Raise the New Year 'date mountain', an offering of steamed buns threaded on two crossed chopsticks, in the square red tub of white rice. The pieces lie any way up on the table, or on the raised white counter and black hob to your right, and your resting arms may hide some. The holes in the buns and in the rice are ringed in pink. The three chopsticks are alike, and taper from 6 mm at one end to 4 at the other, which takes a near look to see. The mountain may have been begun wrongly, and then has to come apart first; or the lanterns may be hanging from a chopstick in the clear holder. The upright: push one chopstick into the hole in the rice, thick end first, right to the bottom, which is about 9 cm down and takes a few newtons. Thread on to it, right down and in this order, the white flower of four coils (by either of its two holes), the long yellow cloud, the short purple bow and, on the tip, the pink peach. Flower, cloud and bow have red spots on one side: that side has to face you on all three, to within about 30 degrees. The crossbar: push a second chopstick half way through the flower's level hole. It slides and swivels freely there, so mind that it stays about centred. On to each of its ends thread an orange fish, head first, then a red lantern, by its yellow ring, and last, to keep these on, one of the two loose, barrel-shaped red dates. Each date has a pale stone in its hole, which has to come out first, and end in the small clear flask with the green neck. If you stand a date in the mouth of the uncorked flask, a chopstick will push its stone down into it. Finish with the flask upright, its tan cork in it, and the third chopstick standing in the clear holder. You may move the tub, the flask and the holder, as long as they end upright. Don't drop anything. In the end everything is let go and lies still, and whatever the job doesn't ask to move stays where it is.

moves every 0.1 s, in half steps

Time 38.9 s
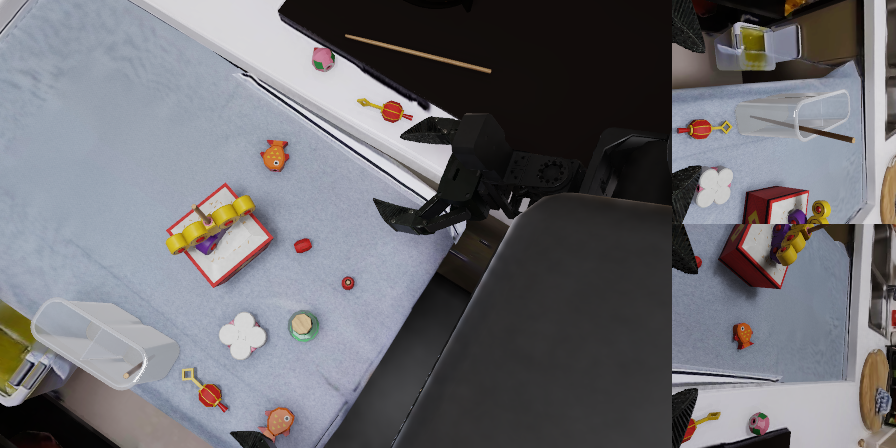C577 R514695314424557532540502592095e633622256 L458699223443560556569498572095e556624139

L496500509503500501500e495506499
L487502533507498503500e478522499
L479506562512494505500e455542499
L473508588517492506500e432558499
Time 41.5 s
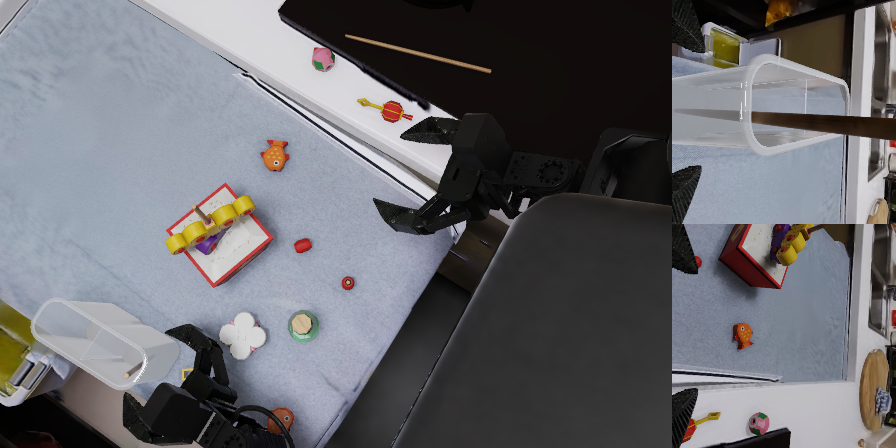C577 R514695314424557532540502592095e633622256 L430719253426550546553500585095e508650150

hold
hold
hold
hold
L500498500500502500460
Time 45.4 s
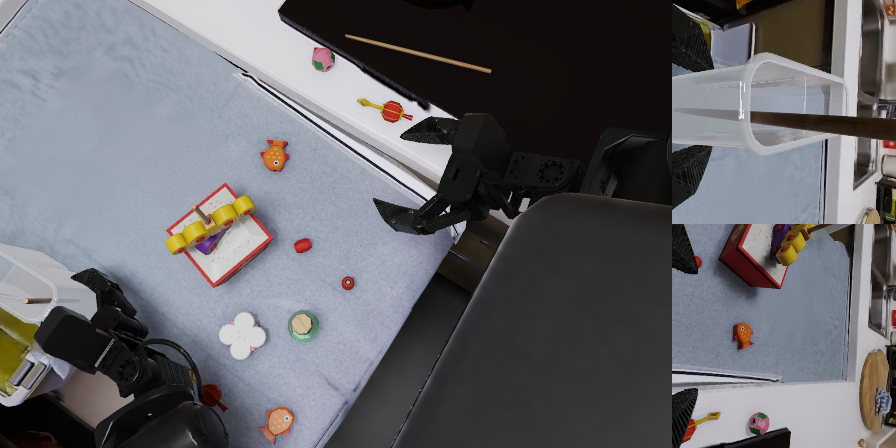C577 R514695314424557532540502592095e633622256 L400718274427550546553500585063e490655175

L501512506e488496503
L501506506e487496501
L499502505
L500500504
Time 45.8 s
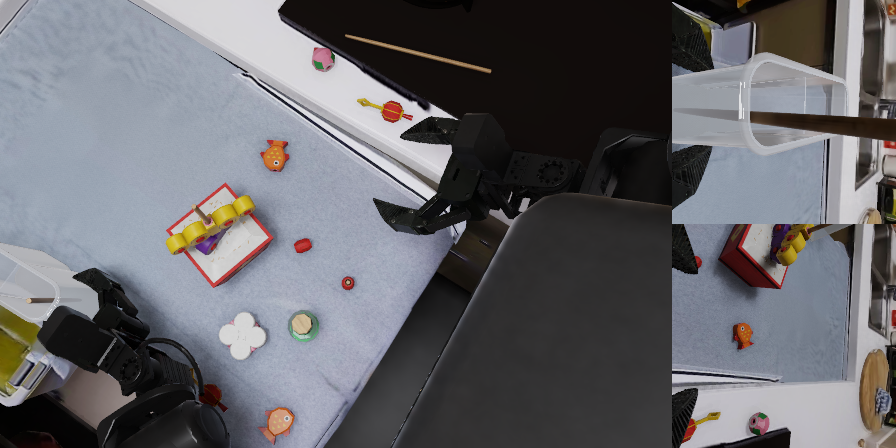C577 R514695314424557532540502592095e633622256 L400719275427550546553500585063e488654175

hold
hold
hold
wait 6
L500500500502500499532
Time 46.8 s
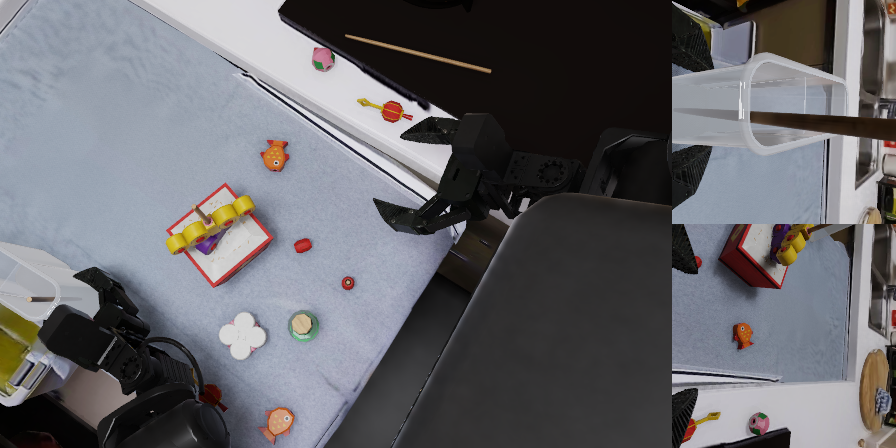C577 R514695314424557532540502592095e633622256 L401719275427550546553500585063e488654175

L500500500502500499532
L499500498500500500529
L499500498500500500515
hold
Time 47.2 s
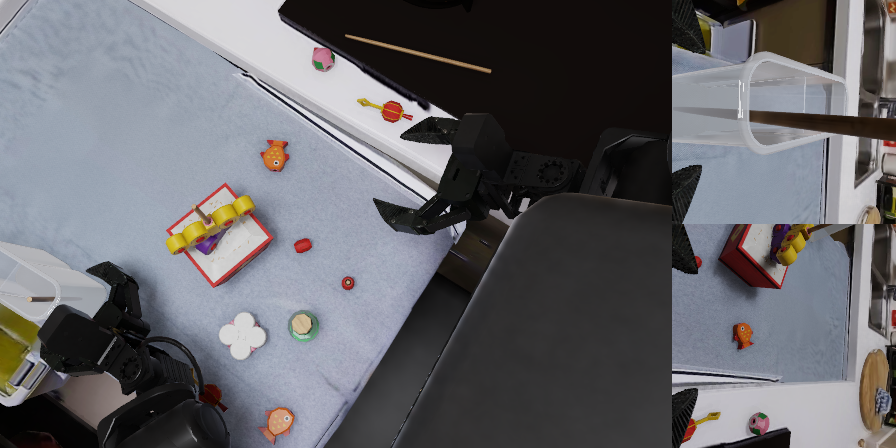C577 R514695314424557532540502592095e633622256 L401719275427550547553499585095e488654175

hold
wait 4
L511494491
L521486485
L542476473
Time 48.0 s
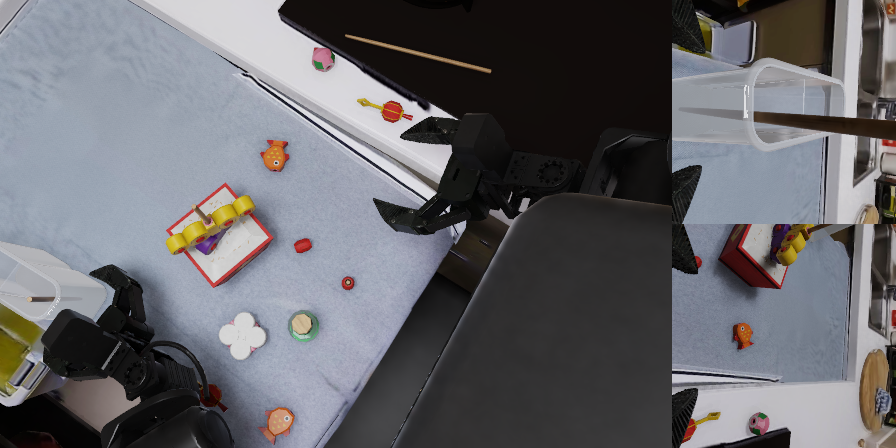C577 R514695314424557532540502592095e633622256 L404717273427550547553499585095e490654172

L556464465
L553470468
L543476474
L529484483
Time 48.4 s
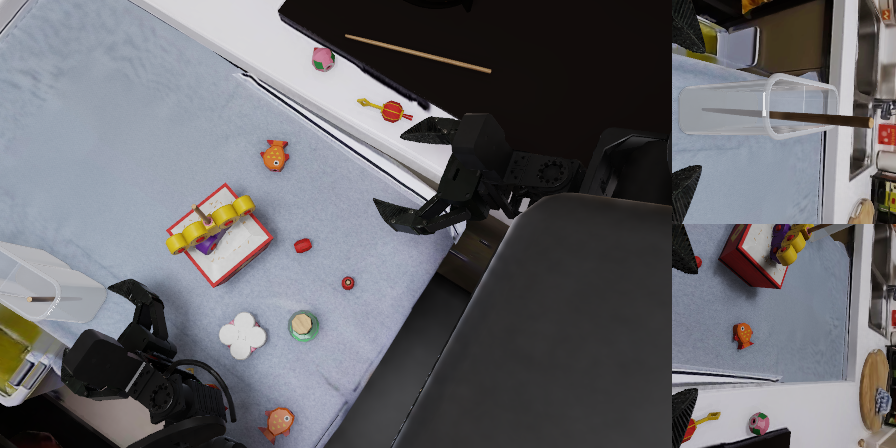C577 R514695314424557532540502592095e633622256 L413711268427550547554499584095e494653162

L519490489
L508496493
hold
hold
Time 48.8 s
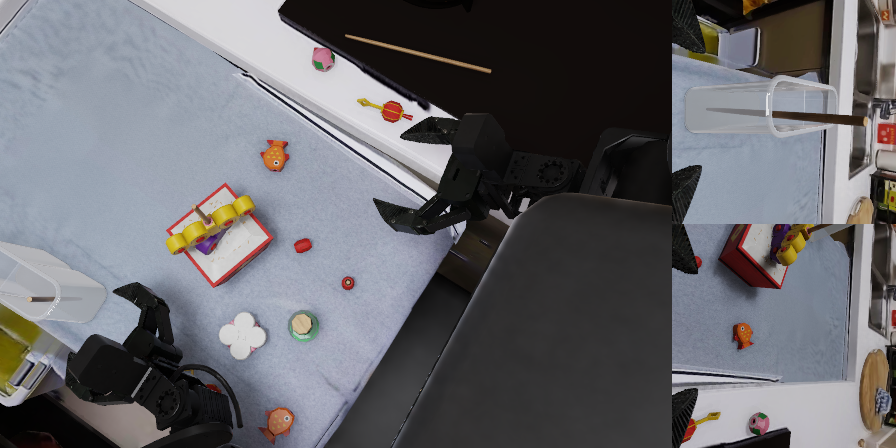C577 R514695314424557532540502592095e633622256 L414710267427550547554499584095e495652160

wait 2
L500502500e501500502
L499504503501504502500e502500499
L501506506504510502500e505498492
L505510504507516503500e506498487
L509514504509522507500e509496483
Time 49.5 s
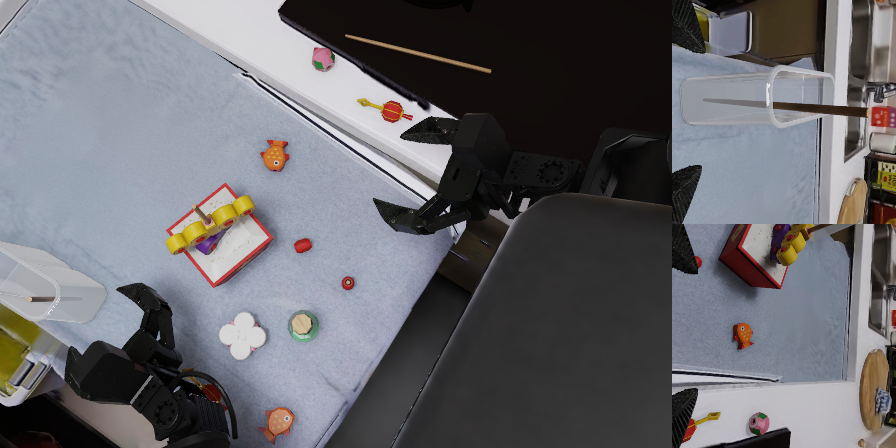C577 R514695314424557532540502592095e633622256 L415710269431545556562497579095e496652159

L517518501507526508500e509494480
L528522500506530506500e511494479
L538522498506536506500e510494478
L551526493504540507500e512492477
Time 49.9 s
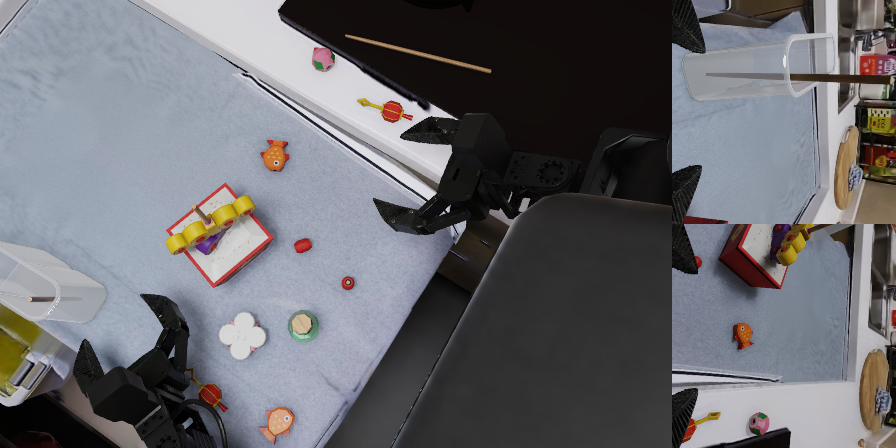C577 R514695314424557532540502592095e633622256 L423713270446538575580497560095e498651154

L566530486502544508500e512492477
L582534477499546505500e512490474
L593540468496548505500e511490475
L599540462495548503500e510490478
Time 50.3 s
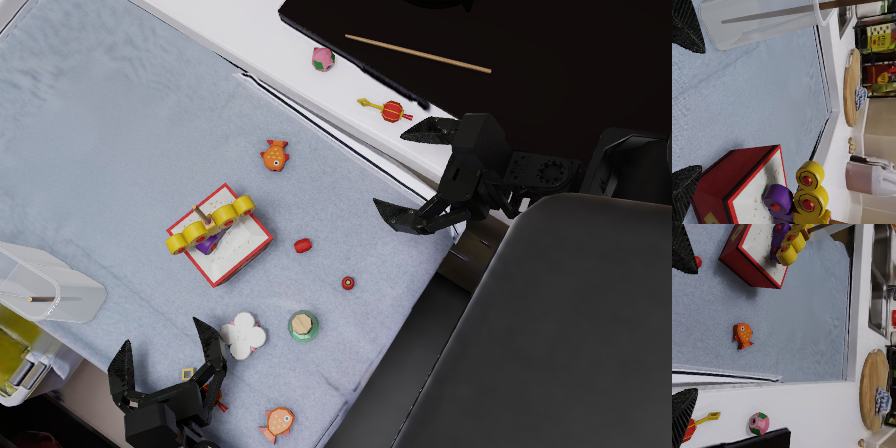C577 R514695314424557532540502592095e633622256 L441719267474536590596501528095e500649150

L601544454493546500500e511490479
L596540450493544500500e509492480
L588536448493538500500e507492484
L575530453492530498500e506492487
